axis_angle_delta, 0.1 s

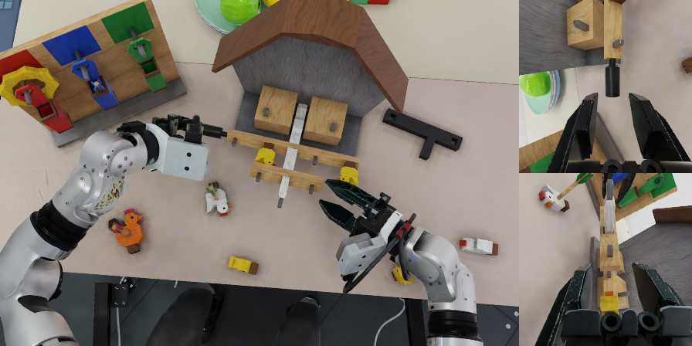R 289 -140 111, 52 82 -23, 52 -9 85, 39. L 370 67 98, 45 -50 -74, -81 13 -57, 31. Camera 141 -49 820, 24 2 -97, 7 -100 0

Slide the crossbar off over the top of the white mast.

right position: 1.1 1.4 -0.7; rotation: -0.38 0.44 -0.81 0.5; gripper: 4.0
left rotation: 0.78 0.13 0.61 0.1; gripper: 3.2
